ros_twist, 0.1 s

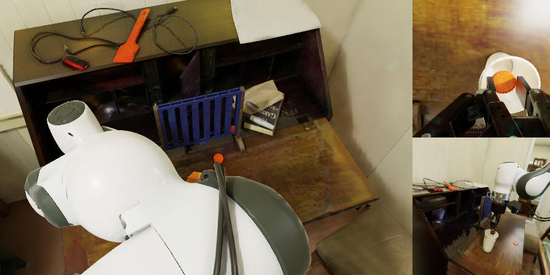R 430 108 123, -1 -3 -100, -4 100 -2, 30. Camera -4 4 908, 55 -20 -81, -34 -94 0

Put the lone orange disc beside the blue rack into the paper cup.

twist: {linear: {x: 0.000, y: 0.000, z: 0.000}, angular: {x: 0.00, y: 0.00, z: 0.00}}
gripper: {position: 0.000}
